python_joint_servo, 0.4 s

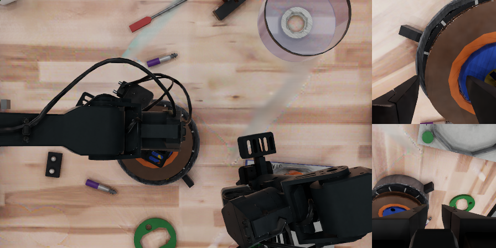R joints 16 96 83 -57 0 7, -106 -94 180, -9 32 -94, -99 -17 4, 16. L joints -1 105 80 -63 0 -62, -8 112 91, 0 0 -100, -48 -88 0, 44. Camera 4 6 856, 0 0 -100, 1 -100 0
right.servo_j([0.287, 1.669, 1.450, -1.001, 0.007, 0.126])
right.gripper.move(0.016)
left.servo_j([-0.022, 1.841, 1.401, -1.094, -0.008, -1.082])
left.gripper.move(0.044)

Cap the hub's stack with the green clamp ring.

right.gripper.move(0.015)
left.servo_j([-0.078, 1.794, 1.543, -1.236, -0.017, -0.967])
left.gripper.move(0.043)
